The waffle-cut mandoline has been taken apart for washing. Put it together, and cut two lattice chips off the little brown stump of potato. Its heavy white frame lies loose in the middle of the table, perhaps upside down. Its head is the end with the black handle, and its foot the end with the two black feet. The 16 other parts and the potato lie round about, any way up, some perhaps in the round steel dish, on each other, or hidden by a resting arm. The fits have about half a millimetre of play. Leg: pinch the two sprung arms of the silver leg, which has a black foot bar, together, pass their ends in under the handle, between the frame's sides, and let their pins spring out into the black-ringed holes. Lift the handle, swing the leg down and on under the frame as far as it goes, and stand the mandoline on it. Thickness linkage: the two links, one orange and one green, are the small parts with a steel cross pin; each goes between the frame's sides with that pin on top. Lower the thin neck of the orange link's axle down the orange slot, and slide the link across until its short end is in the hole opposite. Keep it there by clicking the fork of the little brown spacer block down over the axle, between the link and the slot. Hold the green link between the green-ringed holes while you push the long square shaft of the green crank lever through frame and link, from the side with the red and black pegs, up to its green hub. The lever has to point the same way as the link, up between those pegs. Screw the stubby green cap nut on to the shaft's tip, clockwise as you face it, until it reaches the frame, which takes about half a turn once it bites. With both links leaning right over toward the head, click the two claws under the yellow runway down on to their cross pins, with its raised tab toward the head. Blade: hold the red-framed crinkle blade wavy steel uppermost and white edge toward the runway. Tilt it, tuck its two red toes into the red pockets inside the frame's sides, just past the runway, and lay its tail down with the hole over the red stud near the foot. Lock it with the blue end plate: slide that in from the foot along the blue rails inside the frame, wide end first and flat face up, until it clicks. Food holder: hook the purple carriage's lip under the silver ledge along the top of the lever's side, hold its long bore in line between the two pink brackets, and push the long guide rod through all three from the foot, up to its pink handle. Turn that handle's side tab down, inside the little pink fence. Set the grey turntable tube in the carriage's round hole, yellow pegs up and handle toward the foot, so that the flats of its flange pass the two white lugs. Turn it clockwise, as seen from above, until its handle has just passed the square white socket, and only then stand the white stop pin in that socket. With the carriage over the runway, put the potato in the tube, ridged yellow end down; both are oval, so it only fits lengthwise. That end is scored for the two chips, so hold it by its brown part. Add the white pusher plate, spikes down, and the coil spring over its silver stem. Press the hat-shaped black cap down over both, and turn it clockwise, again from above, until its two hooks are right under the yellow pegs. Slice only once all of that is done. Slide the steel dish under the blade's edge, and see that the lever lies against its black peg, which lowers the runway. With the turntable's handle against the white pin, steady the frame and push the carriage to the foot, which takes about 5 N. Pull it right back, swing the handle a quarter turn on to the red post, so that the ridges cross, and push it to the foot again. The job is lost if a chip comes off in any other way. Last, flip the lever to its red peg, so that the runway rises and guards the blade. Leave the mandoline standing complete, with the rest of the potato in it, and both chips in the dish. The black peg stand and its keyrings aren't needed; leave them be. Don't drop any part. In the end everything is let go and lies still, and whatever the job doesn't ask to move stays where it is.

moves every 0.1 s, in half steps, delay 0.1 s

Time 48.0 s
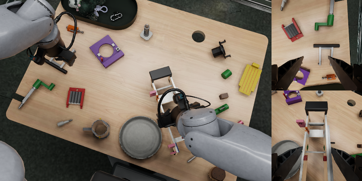C573 R530718299489591540596499529074e598626235 L439721344507600498415507552072e403612288

L472510512501500506500
L480508513501500504500
L488508509
L489506507501500504500
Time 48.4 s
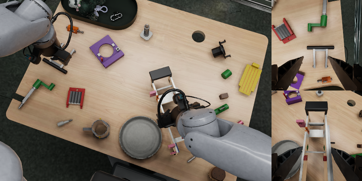C573 R531718298489591540596499529074e598626235 L434723345503600499415504552072e404611290

L491504506
L493504506e507488511
L491504506e507486513
L489502507501500504500
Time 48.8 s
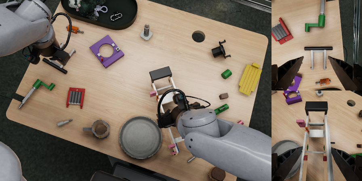C573 R531718298489591541596498529074e598626235 L432724346502600499415502552072e405610291

L493502506
L498500502
L498500502
hold
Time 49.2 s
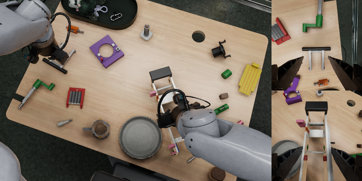C573 R531718298489591541596498529074e598626235 L431725347501600499415501552072e406610292

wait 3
R500508500 L500512502
R500516500 L498524500502500500500
R500514498 L497522495
R498512498 L496520493
R496512501 L500520498
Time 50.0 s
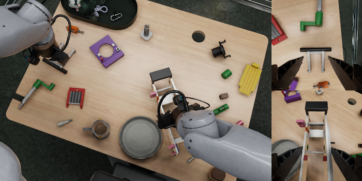C573 R531720298490591541596498529074e598627235 L431728347501600500415501552072e408611292

R498514500 L499520496
R498512500 L499516496
R498508500 L499512496e510496510
R498506500 L499512496e510494510
